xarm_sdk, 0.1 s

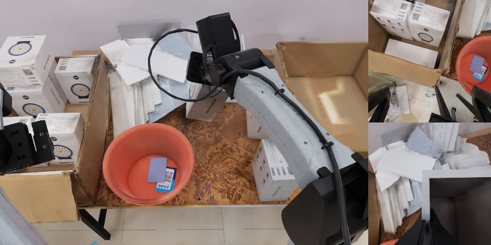R 488 1 290, 75 16 -64, -1 -97 -26, 5. L 211 342 339, 48 17 -86, 34 -94 0, 98. Camera -9 51 720, 60 -1 -80, -1 -100 0
right.set_servo_cartesian([487.8, 0.8, 289.9, -158.2, -46.3, -16.8])
right.set_gripper_position(41)
left.set_servo_cartesian([211.1, 342.5, 339.1, -180.0, -30.5, 19.6])
left.set_gripper_position(850)

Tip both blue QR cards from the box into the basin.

right.set_servo_cartesian([465.7, -19.6, 225.6, -180.6, -39.0, -0.9])
right.set_gripper_position(0)
left.set_servo_cartesian([211.2, 342.2, 339.2, -180.0, -30.5, 19.6])
